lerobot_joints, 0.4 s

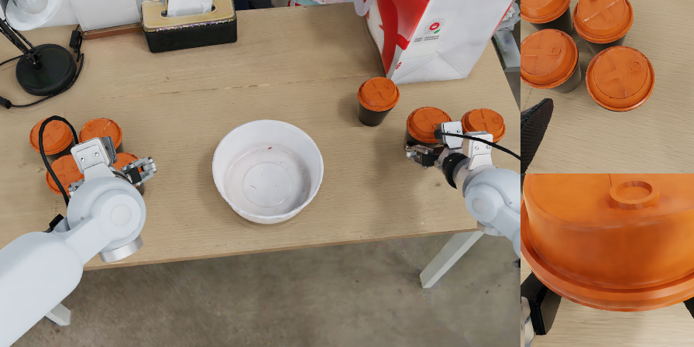R joints 20 23 -67 92 103 -21 29, 673 -372 71, 76 0 -65, 1 -100 1, 67. L joints -57 -40 89 -103 -149 13 -64, 624 268 183, 62 17 -77, 26 -97 0, 97. Camera 175 54 1004, 44 -6 -89, -13 -99 0
{"right_j1.pos": 20.3, "right_j2.pos": 23.1, "right_j3.pos": -66.7, "right_j4.pos": 92.2, "right_j5.pos": 102.7, "right_j6.pos": -21.3, "right_j7.pos": 29.0, "right_grip.pos": 69, "left_j1.pos": -56.5, "left_j2.pos": -39.8, "left_j3.pos": 88.9, "left_j4.pos": -103.2, "left_j5.pos": -148.5, "left_j6.pos": 12.7, "left_j7.pos": -63.5, "left_grip.pos": 99}

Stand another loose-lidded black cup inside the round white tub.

{"right_j1.pos": 21.1, "right_j2.pos": 22.7, "right_j3.pos": -66.2, "right_j4.pos": 93.0, "right_j5.pos": 103.5, "right_j6.pos": -22.0, "right_j7.pos": 30.1, "right_grip.pos": 65, "left_j1.pos": -56.9, "left_j2.pos": -39.6, "left_j3.pos": 88.7, "left_j4.pos": -103.4, "left_j5.pos": -148.9, "left_j6.pos": 13.0, "left_j7.pos": -63.9, "left_grip.pos": 100}
